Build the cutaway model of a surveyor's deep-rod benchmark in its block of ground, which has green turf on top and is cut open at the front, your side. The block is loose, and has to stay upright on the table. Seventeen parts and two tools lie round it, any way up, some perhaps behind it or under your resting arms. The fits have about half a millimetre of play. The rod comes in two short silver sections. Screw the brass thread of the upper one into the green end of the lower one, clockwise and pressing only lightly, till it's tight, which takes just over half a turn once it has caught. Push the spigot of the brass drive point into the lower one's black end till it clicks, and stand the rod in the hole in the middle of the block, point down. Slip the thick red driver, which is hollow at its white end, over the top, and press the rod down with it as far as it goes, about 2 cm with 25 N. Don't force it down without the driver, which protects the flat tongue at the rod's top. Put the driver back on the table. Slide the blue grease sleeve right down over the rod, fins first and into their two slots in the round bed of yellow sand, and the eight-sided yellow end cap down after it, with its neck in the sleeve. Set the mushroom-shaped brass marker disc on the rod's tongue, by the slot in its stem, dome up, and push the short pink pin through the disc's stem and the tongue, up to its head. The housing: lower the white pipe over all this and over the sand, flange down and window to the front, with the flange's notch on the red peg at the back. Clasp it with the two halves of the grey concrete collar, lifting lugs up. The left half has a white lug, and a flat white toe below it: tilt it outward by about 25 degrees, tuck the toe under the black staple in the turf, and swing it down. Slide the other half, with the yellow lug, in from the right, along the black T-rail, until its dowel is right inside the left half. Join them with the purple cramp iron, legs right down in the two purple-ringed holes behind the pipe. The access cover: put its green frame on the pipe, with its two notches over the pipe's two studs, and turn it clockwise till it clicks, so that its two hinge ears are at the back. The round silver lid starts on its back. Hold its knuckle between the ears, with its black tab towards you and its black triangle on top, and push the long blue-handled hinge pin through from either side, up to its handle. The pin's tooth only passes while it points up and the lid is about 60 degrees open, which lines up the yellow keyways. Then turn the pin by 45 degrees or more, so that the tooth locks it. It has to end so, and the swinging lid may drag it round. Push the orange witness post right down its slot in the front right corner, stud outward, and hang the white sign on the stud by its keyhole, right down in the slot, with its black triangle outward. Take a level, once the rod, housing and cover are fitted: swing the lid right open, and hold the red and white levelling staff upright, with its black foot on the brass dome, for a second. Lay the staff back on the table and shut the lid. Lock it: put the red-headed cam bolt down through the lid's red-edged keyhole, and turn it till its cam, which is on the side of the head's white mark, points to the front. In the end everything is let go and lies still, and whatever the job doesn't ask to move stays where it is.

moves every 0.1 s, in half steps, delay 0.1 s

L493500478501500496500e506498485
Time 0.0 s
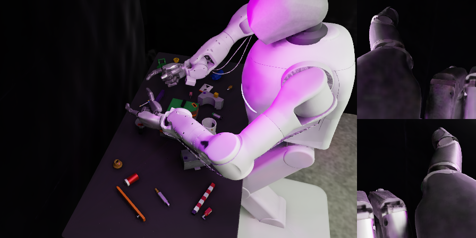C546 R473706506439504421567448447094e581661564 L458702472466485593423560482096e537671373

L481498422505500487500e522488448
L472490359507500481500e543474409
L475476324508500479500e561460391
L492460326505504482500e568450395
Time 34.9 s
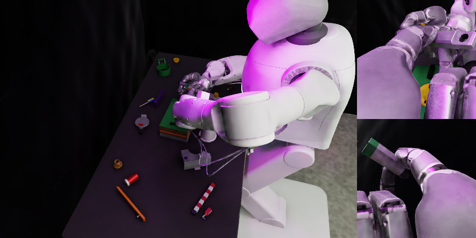C546 R502690481454433442532427560012e616697542 L515686464519486597543590505013e537616360

L505498504497500497491e495476518
L504498506e493472523
L502496507
L502498507498502499491
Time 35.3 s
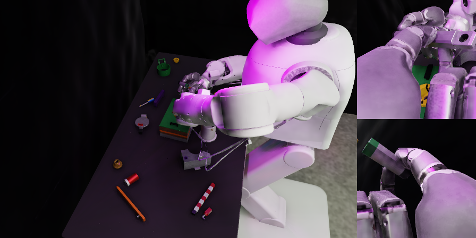C546 R502690481454433442532427560012e616697542 L516686465518487597545589503013e536612363

L502498507
L502498507497500497491
Le495484518
Le496486516
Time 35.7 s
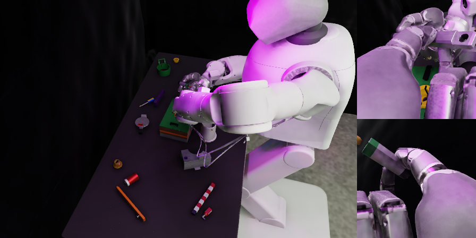C546 R502690481454433442532427560012e616697542 L516686466519489598546589501012e536611364

hold
hold
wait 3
L497502501
L495502502502500501491
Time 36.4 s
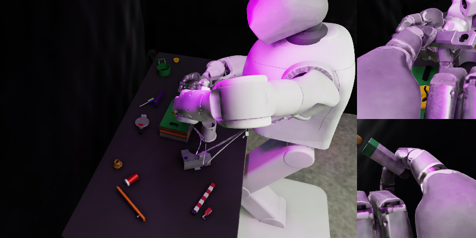C546 R502690481454433442532427560012e616697542 L516686466519489598546589501012e535610366

L493502506
L493502508e491490522
L495502509e493486525
L496502505
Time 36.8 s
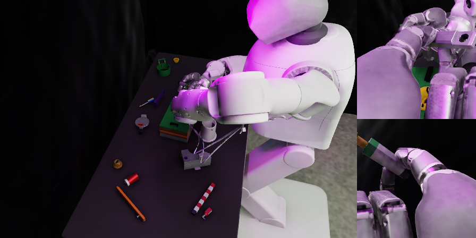C546 R502690481454433442532427560012e616697542 L515686467519488597546589502012e534609369

L496502505
L496502505
L496500505
L496500505e494488521
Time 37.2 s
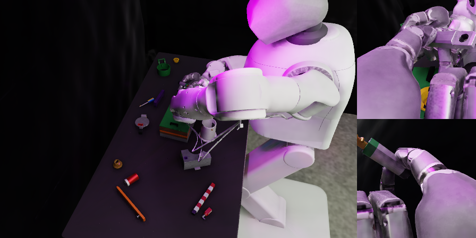C546 R502690481454433442532427560012e616697542 L514687468519488598546589502012e533609371

L496502505e495486524
L496502505
L496502505
L497502503
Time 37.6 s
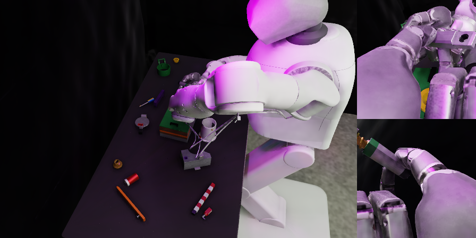C546 R502690481454433442532427560012e616697542 L513687469519488597546589502012e532607374

L497502503
L496502505e497492518
L498502506e497488520
L499502504
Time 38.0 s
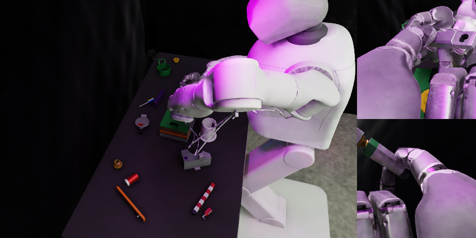C546 R502690481454433442532426560012e616697542 L512687470519488597546589502012e532607376

L496502505
L497502503
hold
hold
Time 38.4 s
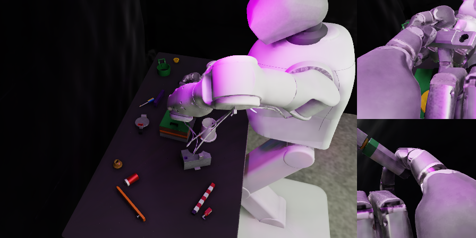C546 R502690481454433442532426560012e616697542 L511687471519488597546589502012e532606378

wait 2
R501498498503498497490 L500500500489504511491
R501498498507498494490 L500500500479508522491
R500498500507496492490 L499500502476508525491
R501500498507496492490e485476539 L499498502476508523491
R501498498507496494490e484472543 L500498500476508523491
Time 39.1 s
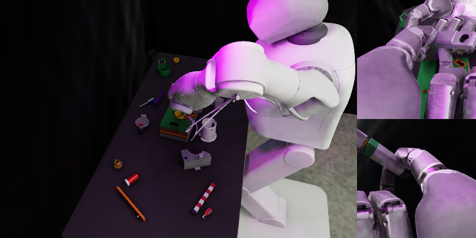C546 R501690481452438438527422557012e615695544 L511687471524505597533594487012e534599382

R503498499509496493490 L500500500476510525491e523452545
R500500500509496493490 L499500502476510525491e524452550
R500500500507496492490 L499500502476508525491
R501498498507498492490e487476529 L500500500476508525491
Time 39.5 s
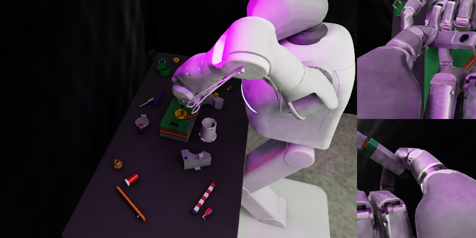C546 R501690481450445433521418552012e613691551 L511687471527527592514594468012e539590390

R501498498507498492490e485472535 L500500500476510523491
R500498500509496493490 L499498502478510524491
R500498500507496492490 L499498502476508525491
R500498500507496492490 L499500502476508525491
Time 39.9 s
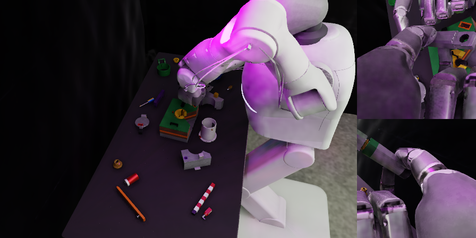C546 R501690481448452429515413548012e610686556 L511687471526548584496587452012e544583398

R501498498507498492490e484474524 L500500500476510525491e517486522
R501498498507498494490e483470528 L500500500476510523491e512490513
R502496501508496495490 L499498502478508524491
R500496500507496492490 L499500502476508525491
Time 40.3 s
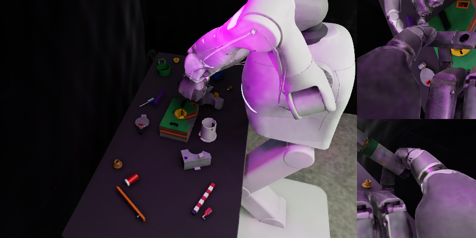C546 R501690481447459426509410542012e608682560 L511687471521566572478575438012e548580404

R500496500507496492490 L499500502476508525491e508496518
L500500500486506514491e495504496
R501496498e495488509
Re495490509
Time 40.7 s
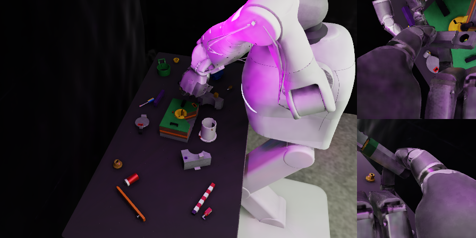C546 R501690481447465423505408538012e606680561 L511687471515577562465563430012e550578407

hold
hold
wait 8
L500500500500500500519
L500500500500500500519
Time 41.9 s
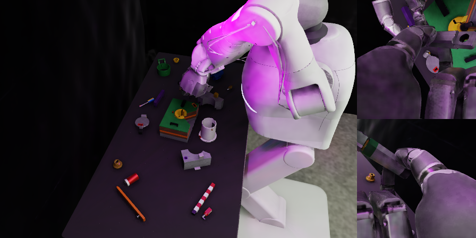C546 R501690481447465423505408538012e606679562 L511687471515577562465563430013e550578407

L500500500500500500514
R499504502
R499504502
hold
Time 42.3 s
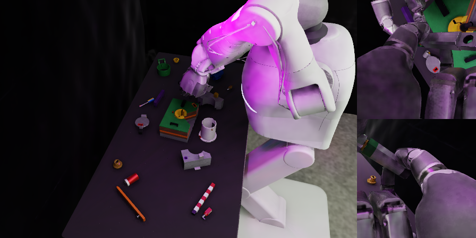C546 R502689480448464423505408539012e606679562 L511687471515577562466563430026e550579407

hold
R499500502497502503490 L500500500511496489500
R500500500493504506490 L500500500520494480500
R501500498491502507490 L500500500524492477500
R500500500490502509490 L500502500524492475500e468530443
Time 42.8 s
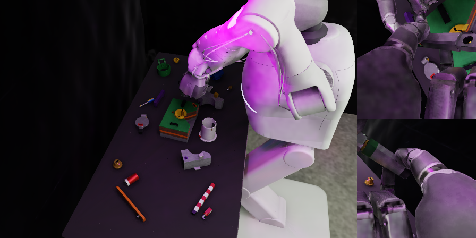C546 R502689480447461425508409542012e606680562 L511687471520569569474572436026e547581402

R500500500492504510490e499498502 L501502498524492475500e469532446
R500500500492504510490e497496503 L501500498524492475500
R499500502491502507490 L500500500524492475500
R500500500491502507490 L500502500524490477500
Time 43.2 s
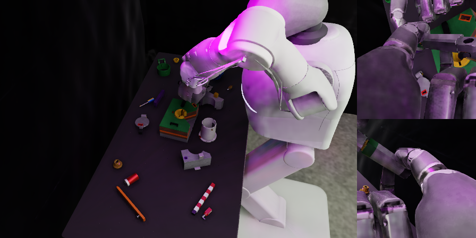C546 R502689481449452429515413548012e607681561 L511687472527548583494587451026e540588390

R500498500492502510490 L503502499524490477500
R500500500492502510490 L502500501524492475500
R500500500491504507490 L500500500524492475500
R503500499491504507490 L501502498524492477500e487524484
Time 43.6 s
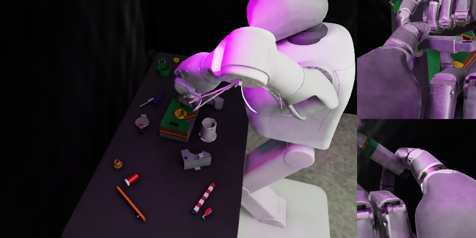C546 R501689481450446432520417552012e607682559 L511687472528530591510593466026e537594384

R503500499490502509490 L501502498524492477500e487522489
R500500500492502510490 L500500500524492477500
R500500500492504510490 L500500500524492475500
R500500500491504507490 L502500501524492475500
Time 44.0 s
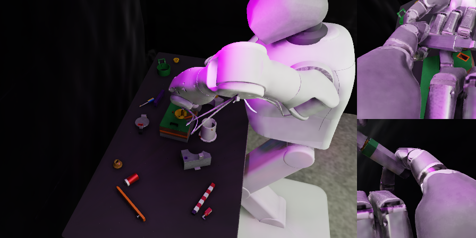C546 R501689481452439437526422556012e608685557 L511687472526508596528595484026e534601380

R502500501491502507490 L502500501524492475495
R502498501490502509490 L500500500524492475495e488532493
R500500500495502507490 L500500500514496486476e493512502
L503502499501500496478
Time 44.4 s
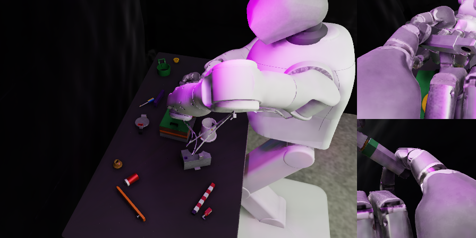C546 R502689481455433441531427560012e608687555 L511687472520488597545590502018e531608376

L502500501500500500490
L502500501500500500490
L502500501500500500490
R500498500503500497490 L500500500489504511490
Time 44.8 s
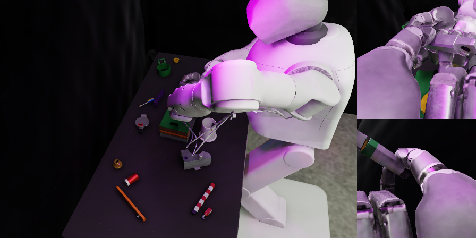C546 R502689481455432442532427560012e608687555 L511688472520487597545589503013e531607377

R500498500507498492490 L500500500480508520490
R500500500507496492490 L500498500476508523490
R500500500507496492490 L500498500476508525490
R500500500508498490490 L502500501476508525490e520448542
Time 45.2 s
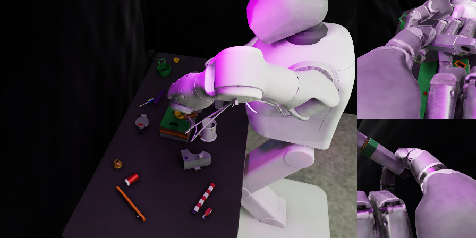C546 R502689481453437438527423558012e608685557 L511687472525505597532594487013e533601381

R502500501510498491490 L501500503476508523490e521450546
R502500501510498491490 L499500502476508523490
R500500500507498492490 L500500500476508525490
R500500500507496492490 L500500500476508525490
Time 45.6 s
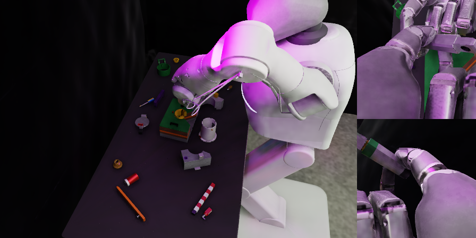C546 R502689481450444433521418553012e607683559 L511688472528529591512593466013e538590390

R500500500510496491490 L500500500476510523490
R500500500510498491490 L500500500476510523490
R500500500507498492490 L500500500476508525490
R500500500507498492490 L501500503476508525490
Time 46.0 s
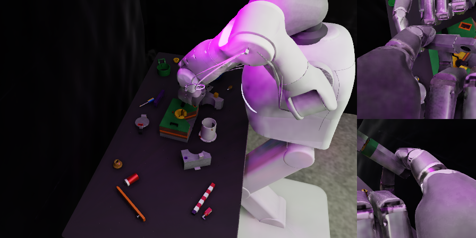C546 R502689480449451429516414548012e607681561 L511687472527548584495587452013e543584397

R502500501510498491490 L501500503476508523490
R502498501510496491490 L502500501476508523490
R500498500507496492490 L500500500476510525490e511492515
R500500500507498492490 L500500500476510525490e503498508
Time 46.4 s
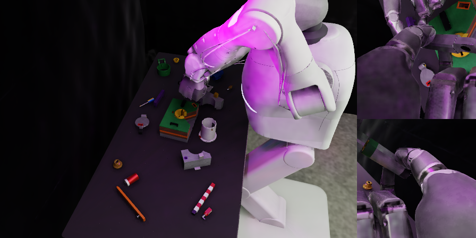C546 R501689481448459425509410543012e606678563 L511687472521566572477575438013e549579405

R502500501510498491490e487476517 L502500501477508521490
R502500501507498494490e491480514 L502500501487504512490
Le497502497
Le493504491
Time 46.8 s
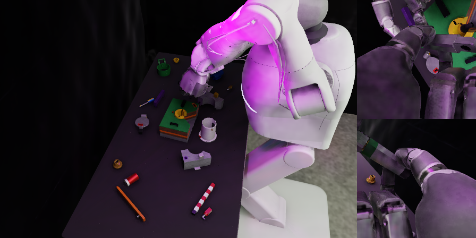C546 R502689481447464423505408539012e604676565 L511687472515577562466563430013e550579408

hold
hold
hold
L500500500500500500518
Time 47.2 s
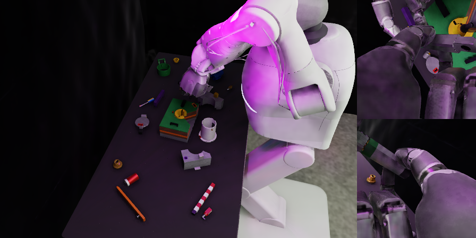C546 R502689481447464423505408539012e604676565 L511687472515577562466563430013e549579407

L500500500500500500518
L500500500500500500513
hold
hold
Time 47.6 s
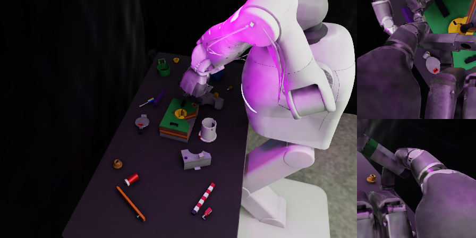C546 R502689481447465423505408539012e604676565 L511687472515577562466563430026e549579407

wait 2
R500500500496502505490 L500500500510498491500
R500500500493502508490 L500500500520494480500
R500500500491502507490 L498500499524492475500
R498498499491504507490 L498500499524492475500e469528446
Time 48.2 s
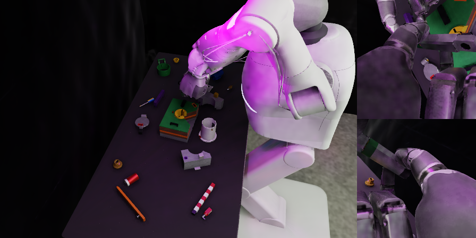C546 R502689481448460425508410542012e605677564 L511687472521569569474572436026e546581402

R498500499493504508490 L498500499524490477500e471530446
R500500500493502508490 L500500500524490477500
R500500500490502509490 L500500500524492475500
R500498500490502509490 L498500499524492475500
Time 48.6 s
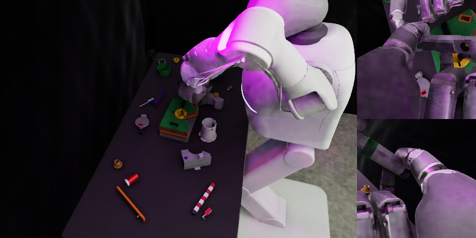C546 R502689481448453429514413547012e606679562 L511687472527551582492586449026e541588391

R501498498493502508490 L498500499524492477500
R500500500493504508490 L500500500524492477500
R500500500491504507490 L501500498524492475500e488524481
R500500500491502507490 L499500497524492475500e489522485
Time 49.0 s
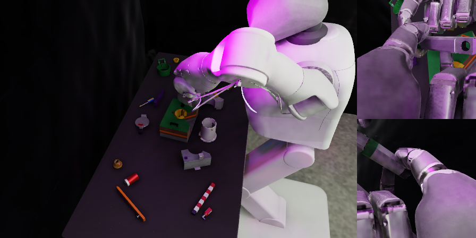C546 R502689481450446433520417552012e606681561 L511687472529530591510593466026e536595384

R500500500492502510490 L498502499524492477500
R500500500492504510490 L500502500524490477500
R501498498493504508490 L501500498524490477500
R501498498491502507490 L499500497524492475500
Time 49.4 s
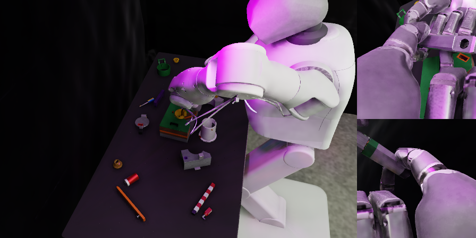C546 R502689481452439437526422556012e607683558 L511687472526508596529595484026e533601380

R500500500491502507490 L498500499524492475495e486532492
R500500500493502508490 L500500500524492477495e486528497
R500500500496502505490 L500502500513496488476
L500502500503500497479
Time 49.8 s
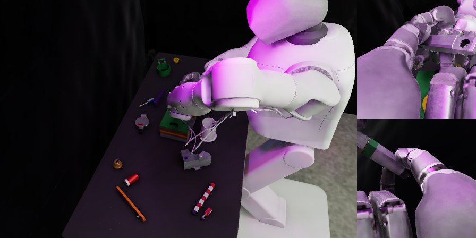C546 R502689481455433441531426560012e607685556 L511687472521488597544590502018e531607377

L500500500500500500490
L500500500500500500490
L500500500500500500490
R500500500503498497490 L500500500490504509490
R501500498507498494490 L500500500480506520490
R500500500507498492490 L497498501476508525490
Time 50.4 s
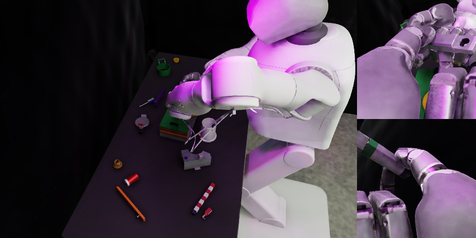C546 R502689481454434440530425559012e607685557 L511688472523493597541591497013e531606378

R500500500507496492490 L499498502476508525490
R500500500509496493490 L500500500476508523490
R501500498510496491490 L500500500476508523490e521450546
R500500500508496490490 L500500500476508525490e526448550
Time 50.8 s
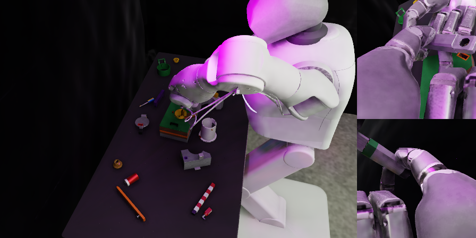C546 R502689481452440436525421555012e607683559 L511687472528515595523595478013e535597384

R500500500508498490490 L500500500476508525490
R500500500510498491490 L499500502476508523490
R500500500509496493490 L499500502476508523490
R502500501509496493490 L500500500476508525490
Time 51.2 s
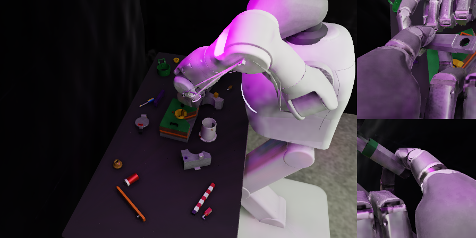C546 R501689481449448432519416551012e606681561 L511687472528537588505592460013e540588393

R503500499508498490490 L500500500476508525490
R500500500508498490490 L498500499476508525490
R500500500509496493490 L497498501476508525490
R500500500509496493490 L499500502476508525490e516488521
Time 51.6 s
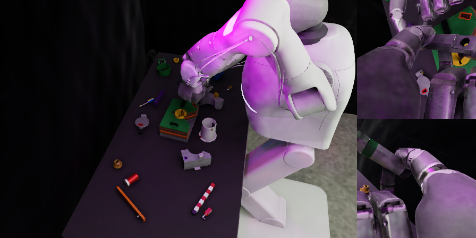C546 R501689481448455428513412546012e605678563 L510687472525557578486582444013e546582402

R503500499508496490490 L500500500476508525490e508494512
R503500499508496490490 L500500500476508523490
R503500499509496493490e488478515 L500500500476508523491
R503500499504498495491e491482512 L500500500486506514491e503498510
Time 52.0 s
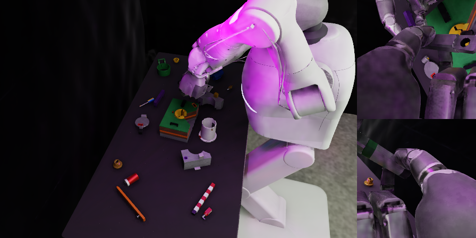C546 R501689481447462424507409541011e604676564 L510687472517574565469567432012e549579407

Le491506490
hold
hold
hold
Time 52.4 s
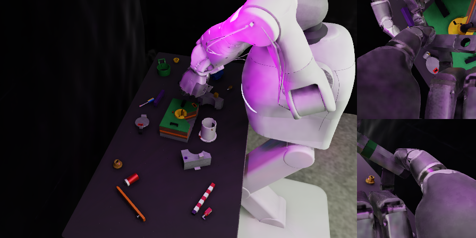C546 R501689481447464423505408540011e603674565 L511687472515577562465563430012e549579408

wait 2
R500502500507498494491 L498500499495500507491
R500502500513496488491 L498498499489502511491
R500500500513496488491 L497498501487504512491e496504505
R500500500513496488491 L499500502486504514491e491506501
R500502500507498492491 L500500500493502508491
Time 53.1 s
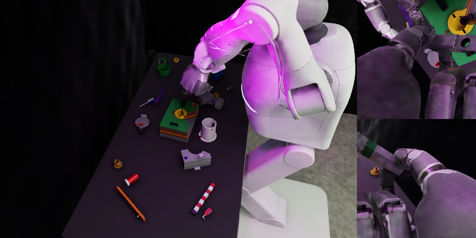C546 R501689481446474420497405532011e601672567 L510687472510583555460554426012e550579410

Re493488506
Re496490505
hold
hold
